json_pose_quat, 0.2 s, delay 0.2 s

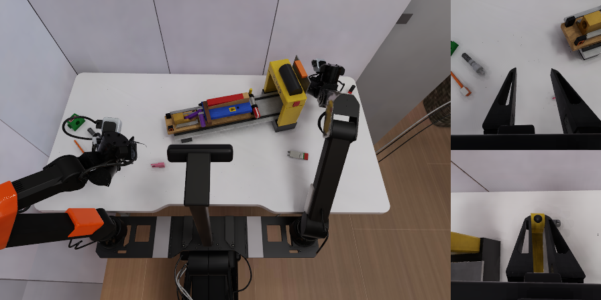R 579 -358 49, 79 33 -52, 17 -93 -33, 15. L 227 245 185, 83 0 -56, -6 -99 -9, 38. Camera -178 -37 896, 46 -2 -89, -1 -100 2
{"right": {"position": [0.579, -0.358, 0.049], "rotation": [0.192, -0.871, 0.001, -0.453], "gripper": 0.015}, "left": {"position": [0.227, 0.245, 0.185], "rotation": [0.024, -0.883, 0.046, -0.466], "gripper": 0.038}}

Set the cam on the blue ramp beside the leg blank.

{"right": {"position": [0.546, -0.395, 0.096], "rotation": [0.190, -0.865, 0.026, -0.463], "gripper": 0.000}, "left": {"position": [0.231, 0.194, 0.179], "rotation": [0.063, -0.852, 0.130, -0.503], "gripper": 0.035}}
